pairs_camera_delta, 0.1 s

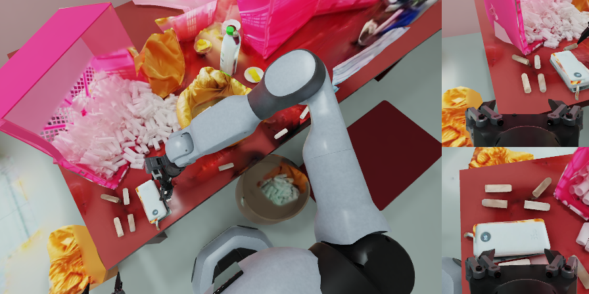R -245 163 827, -47 53 70, -42 -84 35, 84. L -361 408 670, -27 -45 85, 94 -31 13, 90. Camera 907, 0 -39 -92

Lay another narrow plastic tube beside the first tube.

R: position x=-36 y=-16 z=-1 rotation rx=-1.3 ry=+0.5 rz=+11.2 grip=+1
